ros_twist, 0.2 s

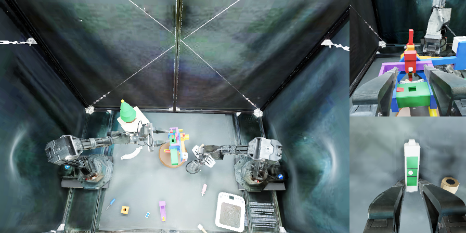R 85 -174 14, 0 0 -100, 70 72 0, 17. L 148 36 255, 10 -99 -4, -100 -10 0, 37. Camera -217 19 1256, 44 -1 -90, 1 -100 2

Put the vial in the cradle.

right_twist: {linear: {x: -0.008, y: 0.002, z: 0.083}, angular: {x: 0.00, y: 0.00, z: 0.00}}
right_gripper: {position: 0.000}
left_twist: {linear: {x: 0.003, y: -0.004, z: 0.123}, angular: {x: -0.25, y: -0.14, z: 0.04}}
left_gripper: {position: 0.037}
